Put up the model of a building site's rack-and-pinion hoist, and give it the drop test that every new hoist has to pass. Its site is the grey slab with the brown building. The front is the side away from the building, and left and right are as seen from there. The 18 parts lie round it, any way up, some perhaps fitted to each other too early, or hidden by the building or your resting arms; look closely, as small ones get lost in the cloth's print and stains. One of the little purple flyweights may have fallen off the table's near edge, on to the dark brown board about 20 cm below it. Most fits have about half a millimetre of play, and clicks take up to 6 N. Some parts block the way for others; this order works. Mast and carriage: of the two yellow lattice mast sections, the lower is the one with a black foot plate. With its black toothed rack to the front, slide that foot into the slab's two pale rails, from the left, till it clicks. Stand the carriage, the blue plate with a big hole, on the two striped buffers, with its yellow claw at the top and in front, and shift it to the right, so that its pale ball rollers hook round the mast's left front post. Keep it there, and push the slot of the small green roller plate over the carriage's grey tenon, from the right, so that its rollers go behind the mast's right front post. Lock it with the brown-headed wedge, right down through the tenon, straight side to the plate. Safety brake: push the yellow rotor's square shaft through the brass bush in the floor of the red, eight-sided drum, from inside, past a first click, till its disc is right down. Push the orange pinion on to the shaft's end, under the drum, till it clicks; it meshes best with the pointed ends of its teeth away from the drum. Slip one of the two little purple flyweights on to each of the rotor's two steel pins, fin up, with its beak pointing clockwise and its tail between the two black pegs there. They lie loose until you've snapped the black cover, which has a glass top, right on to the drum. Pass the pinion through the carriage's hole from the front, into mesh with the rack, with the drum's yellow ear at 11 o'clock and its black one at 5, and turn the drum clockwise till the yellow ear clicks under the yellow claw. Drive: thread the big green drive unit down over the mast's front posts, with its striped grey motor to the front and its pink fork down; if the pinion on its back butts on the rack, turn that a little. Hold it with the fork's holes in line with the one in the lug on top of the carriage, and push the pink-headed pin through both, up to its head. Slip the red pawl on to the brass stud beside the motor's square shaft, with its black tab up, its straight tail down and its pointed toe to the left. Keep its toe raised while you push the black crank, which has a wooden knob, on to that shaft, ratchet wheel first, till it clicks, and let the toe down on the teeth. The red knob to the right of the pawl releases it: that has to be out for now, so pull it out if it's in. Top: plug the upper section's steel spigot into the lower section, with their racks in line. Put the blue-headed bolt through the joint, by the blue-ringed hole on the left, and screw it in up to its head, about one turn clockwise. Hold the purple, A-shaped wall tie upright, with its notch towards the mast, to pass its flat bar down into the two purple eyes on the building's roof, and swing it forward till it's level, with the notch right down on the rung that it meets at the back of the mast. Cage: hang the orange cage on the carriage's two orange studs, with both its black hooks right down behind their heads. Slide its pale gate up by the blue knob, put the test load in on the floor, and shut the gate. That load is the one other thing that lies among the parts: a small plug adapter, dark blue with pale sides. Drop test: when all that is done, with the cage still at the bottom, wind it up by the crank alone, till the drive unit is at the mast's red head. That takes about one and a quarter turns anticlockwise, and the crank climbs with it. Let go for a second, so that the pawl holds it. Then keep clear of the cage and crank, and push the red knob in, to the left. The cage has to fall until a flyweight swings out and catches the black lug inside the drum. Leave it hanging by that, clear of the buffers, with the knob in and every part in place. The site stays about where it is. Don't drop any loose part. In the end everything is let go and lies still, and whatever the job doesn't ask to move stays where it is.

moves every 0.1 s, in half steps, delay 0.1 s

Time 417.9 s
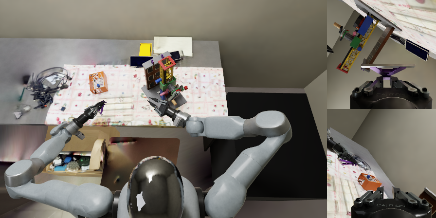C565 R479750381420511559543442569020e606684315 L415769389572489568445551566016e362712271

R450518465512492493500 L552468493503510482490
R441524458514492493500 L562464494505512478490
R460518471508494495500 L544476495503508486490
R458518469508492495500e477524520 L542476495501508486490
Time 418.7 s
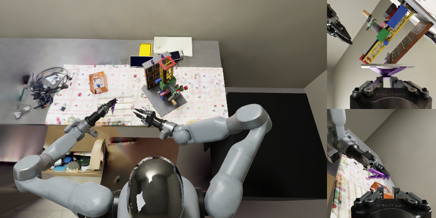C565 R459757367415509552530429563020e593691325 L435758386575469558468559574016e365717277

L556466492503512480490
L564466492503512480490
L536474496503506486490
L530480494501506488490
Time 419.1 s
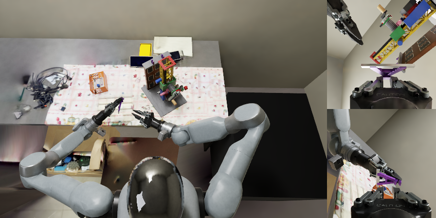C565 R458758366415510551530428563020e592691326 L445752385574458552481562576016e367720280

L528480496501506490490e508522503
L532480496503506490490e510524503
L524482498503504492490
L520484499501504492490
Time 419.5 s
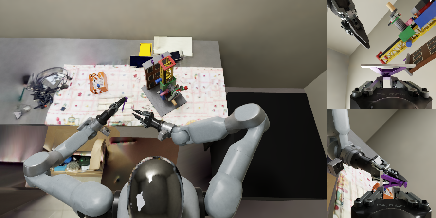C565 R458757366415510551530428563020e592691326 L451749384573453549488562578016e369724281

L516486499502504494490
L516488497502504494490
L514488497502502494490
L512490499502502496490
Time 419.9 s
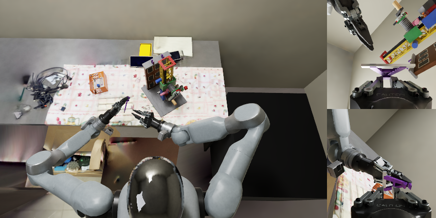C565 R458757366415510551530428563020e592691326 L454747384572449547492562578016e370726283

L512490499502504496490e506518496
L508492499e504516494
L502496502
L500496502
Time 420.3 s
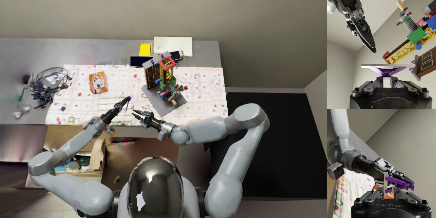C565 R458757366415510551530428563020e592691326 L456746383572447546495562579016e371728282

L500496500
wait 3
R484504507
R471508514
R467510512
R476508508
